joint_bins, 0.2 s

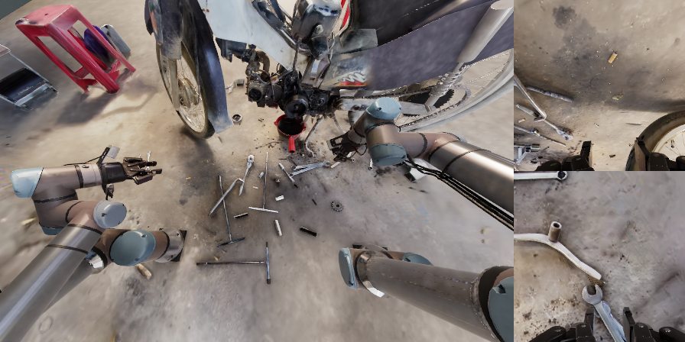R joints 91 -89 119 -123 -90 -69, 456 -333 146, 5 1 -100, -94 33 -5, 32. L joints 92 -130 149 -144 -119 36, 310 489 243, 52 -48 -71, 68 74 0, 48. Camera 72 -2 782, 41 8 -91, 8 -100 -6

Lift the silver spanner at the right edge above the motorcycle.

109 139 123 118 129 168 94 128 128 128 128 128 128 141
